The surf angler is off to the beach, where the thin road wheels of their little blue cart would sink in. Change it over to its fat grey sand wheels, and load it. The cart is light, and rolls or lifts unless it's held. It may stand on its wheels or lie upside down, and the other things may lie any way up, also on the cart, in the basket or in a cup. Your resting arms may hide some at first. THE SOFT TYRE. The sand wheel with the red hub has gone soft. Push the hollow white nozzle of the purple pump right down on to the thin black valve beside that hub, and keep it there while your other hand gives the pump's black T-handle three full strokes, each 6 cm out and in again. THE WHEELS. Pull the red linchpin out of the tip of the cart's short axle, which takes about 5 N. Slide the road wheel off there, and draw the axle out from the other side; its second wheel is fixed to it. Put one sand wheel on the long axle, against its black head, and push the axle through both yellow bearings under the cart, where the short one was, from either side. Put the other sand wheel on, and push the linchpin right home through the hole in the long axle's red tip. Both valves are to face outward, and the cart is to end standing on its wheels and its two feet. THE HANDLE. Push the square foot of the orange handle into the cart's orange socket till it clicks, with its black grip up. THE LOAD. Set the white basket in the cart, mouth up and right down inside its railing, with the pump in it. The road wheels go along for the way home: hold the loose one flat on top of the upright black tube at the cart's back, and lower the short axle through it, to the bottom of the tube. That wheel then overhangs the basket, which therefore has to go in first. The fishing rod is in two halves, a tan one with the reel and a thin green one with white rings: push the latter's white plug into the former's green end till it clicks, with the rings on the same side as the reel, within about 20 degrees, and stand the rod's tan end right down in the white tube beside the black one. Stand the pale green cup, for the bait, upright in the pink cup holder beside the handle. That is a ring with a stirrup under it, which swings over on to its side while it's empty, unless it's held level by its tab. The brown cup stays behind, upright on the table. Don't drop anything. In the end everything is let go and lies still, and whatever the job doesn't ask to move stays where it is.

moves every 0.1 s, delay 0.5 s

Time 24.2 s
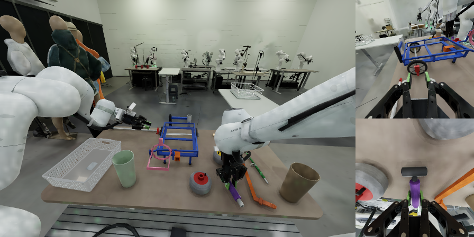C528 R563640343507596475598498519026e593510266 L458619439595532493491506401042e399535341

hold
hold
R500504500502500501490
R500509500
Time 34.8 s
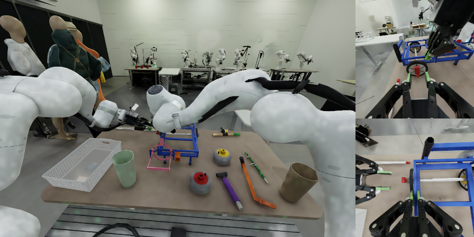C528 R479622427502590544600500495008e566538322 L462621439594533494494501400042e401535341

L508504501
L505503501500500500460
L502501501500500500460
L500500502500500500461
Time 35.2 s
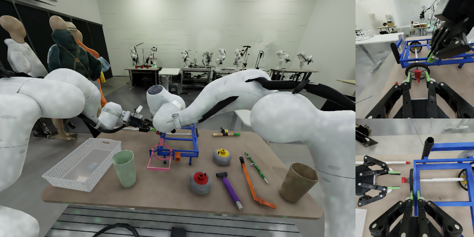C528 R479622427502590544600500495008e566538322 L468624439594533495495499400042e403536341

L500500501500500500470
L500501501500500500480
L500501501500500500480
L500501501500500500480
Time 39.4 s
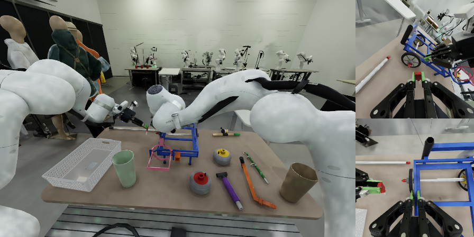C528 R479622427502590544600500495008e566538322 L453618433588547488525435428019e400530336

L490505469473480517490
L490504467476478517490
L491504465478477518490
L494504466481476519490
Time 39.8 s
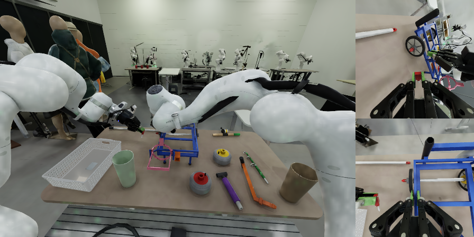C528 R479622427502590544600500495008e566538322 L448620424581557484552419474019e400525330

L497503467484475519490
L501503473487474517490
L503504476489475516490
L509505485491475515490
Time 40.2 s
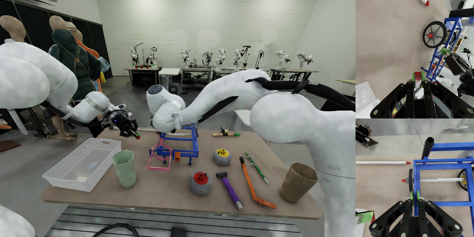C528 R479622427502590544600500495008e566538322 L444622410571569483570433525019e400518317

L514505491492475515490
L520507500492475513490
L524510506492475512490
L528515514492475510490
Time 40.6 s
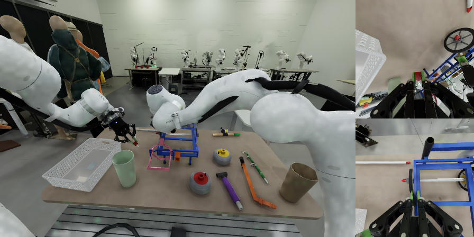C528 R479622427502590544600500495008e566538322 L443623397557582489566463565019e397512301

L531519519492475509490
L526522517494480506490
L520522512495485504490
L510518504497490501490
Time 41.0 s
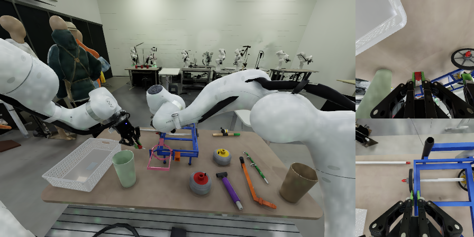C528 R479622427502590544600500495008e566538322 L450626394542591496542484590019e397511295

L506513500499494501490
L503507499
L502502500
L501500502
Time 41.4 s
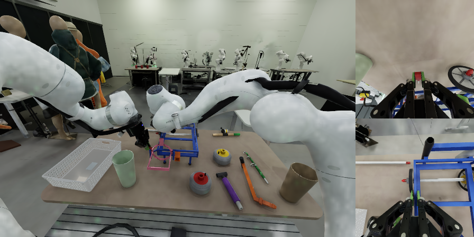C528 R479622427502590544600500495008e566538322 L461634400533594498511498599019e404513303

L500500502
hold
hold
hold
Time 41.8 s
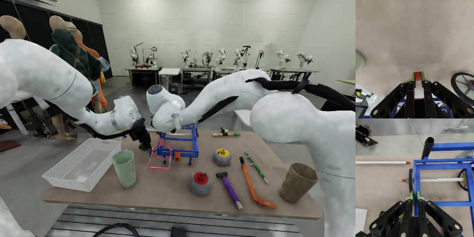C528 R479622427502590544600500495008e566538322 L464639399532595499504500600019e407514306

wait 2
L499505500
L499510500500500499490
L500513501
L500512501
L501506500
hold
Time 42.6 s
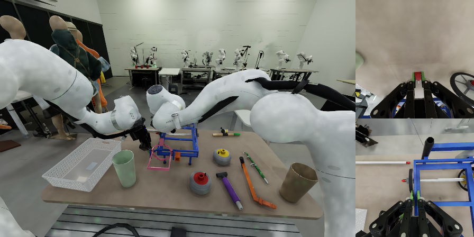C528 R479622427502590544600500495008e566538322 L464639400532595499504500600019e407515307

L501499500501500499522
L501499500501500499522
L500500499500500499522
L500500499500500499514
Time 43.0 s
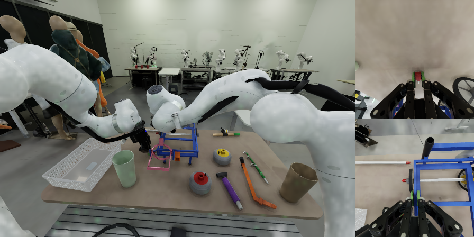C528 R479622427502590544600500495008e566538322 L463644400532595499503500600019e408516309

hold
hold
hold
hold
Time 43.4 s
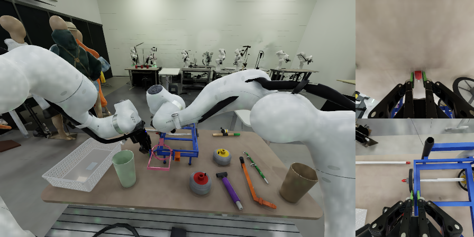C528 R479622427502590544600500495008e566538322 L463644400533594499503500600032e408516309

hold
hold
hold
hold
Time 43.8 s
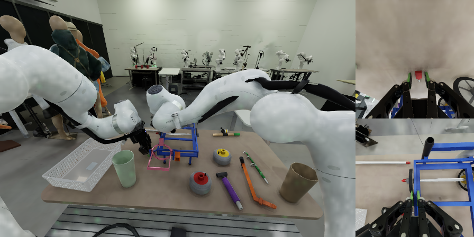C528 R479622427502590544600500495008e566538322 L463644400534594499504500600041e408516309

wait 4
L497492500
L495485500
L491478499
L490478499
L490476501499500500509
L490474502499500499509
L490475514497500496506
L492478524496499494500
L497487543496500489500
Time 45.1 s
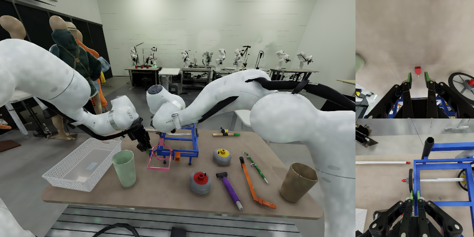C528 R479622427502590544600500495008e566538322 L461637400534594500503499600041e405514305

L501494554497500485500
L505500558498500481500
L507500555499501481500
L513502543501501484500
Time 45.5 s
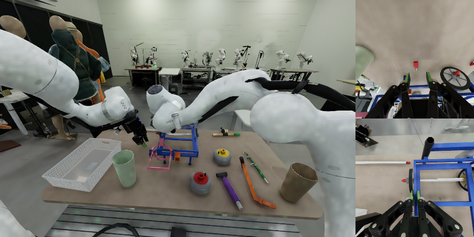C528 R479622427502590544600500495008e566538322 L457626404538592498503501600050e402513303

L515506534502501488500
L515507520501501493500
L511506514500501497500
L505502507
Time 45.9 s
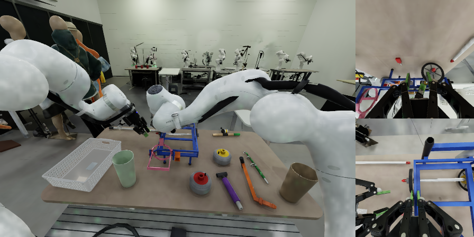C528 R479622427502590544600500495008e566538322 L457624425558581496502503600049e405520319

L502501502
hold
hold
L504505500
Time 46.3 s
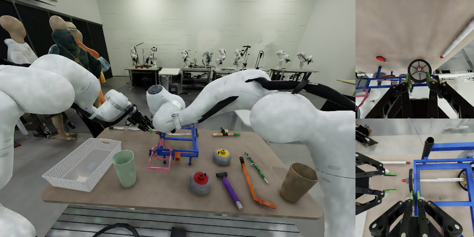C528 R479622427502590544600500495008e566538322 L463626437570571497504501600049e406527331

L509510500
L514515500
L515516501
L513514501
L510512501
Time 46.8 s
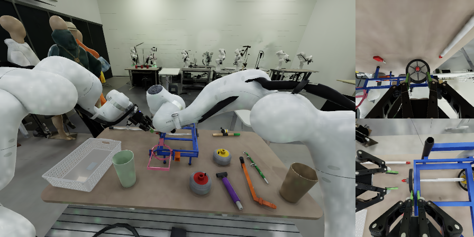C528 R479622427502590544600500495008e566538322 L464627438570571497504501600049e407529333

L508509501
L507507501
L504504502500500500460
L501503502500500500460
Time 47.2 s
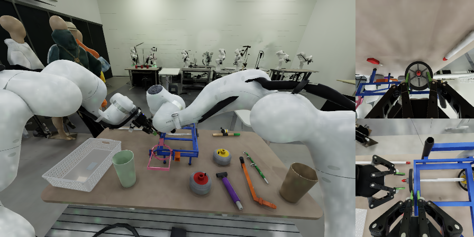C528 R479622427502590544600500495008e566538322 L469632438570571496504501600049e409531334

L500501502500500500460
L500501501500500500463
L500501501500500500473
L500501501500500500475
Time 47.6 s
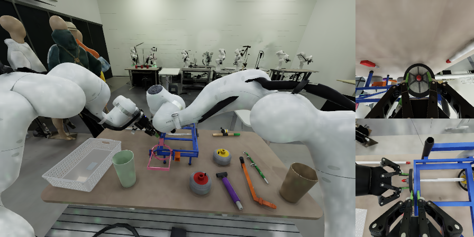C528 R479622427502590544600500495008e566538322 L472635438570571496504501600048e410532336

L500501501500500500476
L500501500500500500476
hold
hold
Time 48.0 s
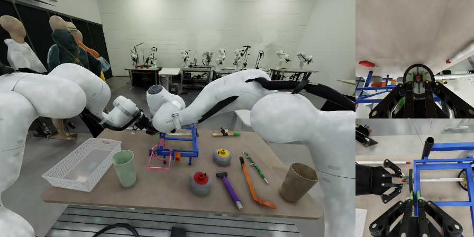C528 R479622427502590544600500495008e566538322 L472635438570571496504501600024e410532336

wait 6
L492500500
L484500501
L475500501
L472499501
L473499501
L475499501
L473496500498501503490
L469493499497502506490
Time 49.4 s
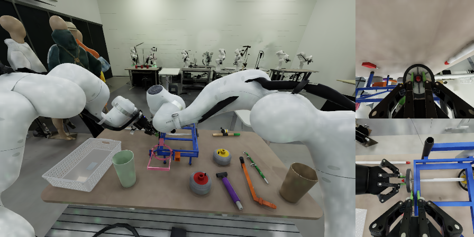C528 R479622427502590544600500495008e566538322 L469636438571571496504501600024e409532336

L461481500494503512490
L456471501492503517490
L451466501491503524490
L450470500491503528490
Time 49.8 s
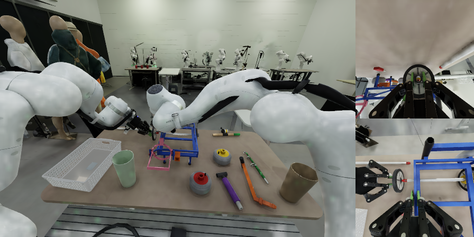C528 R479621428502590544600501495008e566538322 L458636439570571496504501600024e406531336

L452480499492502533490
L452487501493501536490
L455499502496500537490
L457505502499499538490
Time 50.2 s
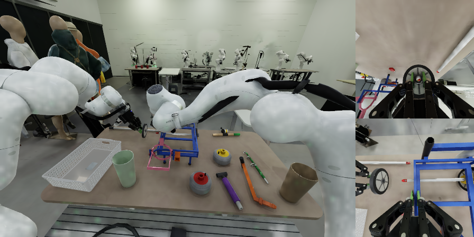C528 R479621427502590544600500495008e566538322 L440629439554583487506511599024e404530335

L457512501503499537490
L459514501506499537490
L458517501509500533490
L460517502509501529490
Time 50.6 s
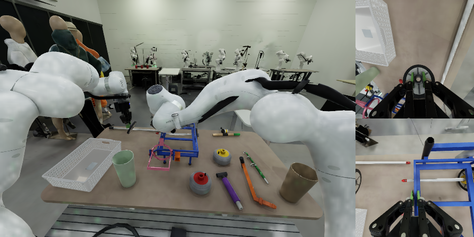C528 R479622427502590544600500495008e566538322 L419622439507597476500524597024e408532336

L464515501508501520490
L469513502507501515490
L478509502505500509490
L486506501503500505490
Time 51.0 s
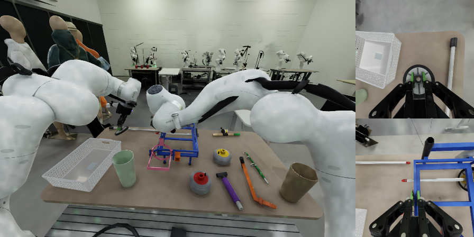C528 R479622427502590544600500495008e566538322 L401627439455587480488516598024e418536337

L494501502
L497499501
L500498500
L501498500
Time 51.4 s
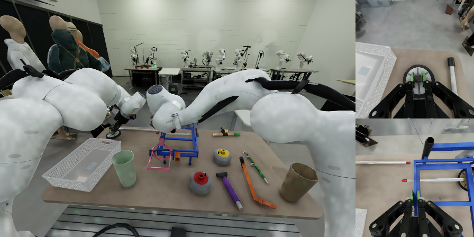C528 R479622427502590544600500495008e566538322 L387634439432573489486502599024e423537336

hold
hold
hold
hold
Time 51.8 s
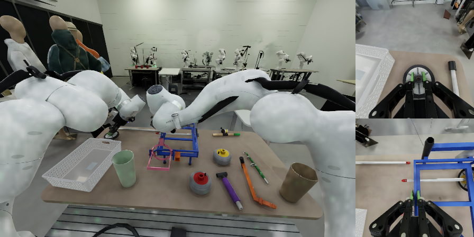C528 R479622427502590544600500495008e566538322 L384635439430571490487500599024e424538336

L500505500
L499510500
L498512500499500499490
L498512501
L500506501
L501502502
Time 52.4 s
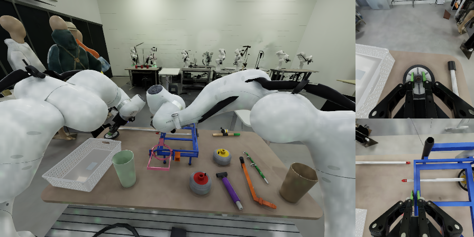C528 R479622427502590544600500495008e566538322 L385635439430571490486500599024e424538336

L501500501500500499522
L500500501500500499522
L500501501500500499522
L500501501500500500514
